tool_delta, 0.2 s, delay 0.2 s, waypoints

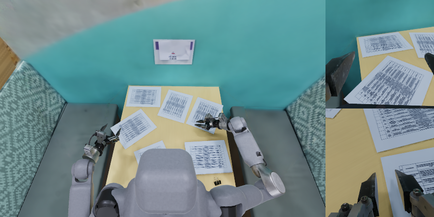R 223 1135 637, -70 60 38, 47 -1 88, 27. L -313 953 518, 31 22 92, 95 3 -32, 88. Camera 1198, -2 83 56, 100 2 0

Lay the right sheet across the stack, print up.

R497504513504499498499
